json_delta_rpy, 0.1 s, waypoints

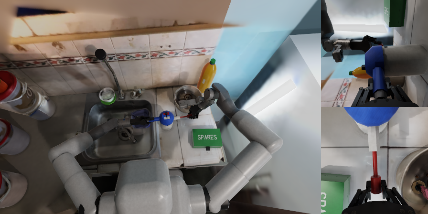R 452 -250 262, -3 34 -94, 100 6 -1, 20. L 435 -9 280, 4 -100 0, 0 0 -100, 24. Camera 42 -45 1238, 45 -2 -89, -8 -100 -2

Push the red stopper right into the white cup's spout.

{"right": {"position": {"x": -1.8, "y": 9.9, "z": 0.1}, "rotation": {"roll": 0.3, "pitch": -0.3, "yaw": -1.1}, "grip": 0.00}, "left": {"position": {"x": 0.3, "y": -0.3, "z": 0.1}, "rotation": {"roll": -0.3, "pitch": 0.1, "yaw": -0.5}, "grip": 0.00}}
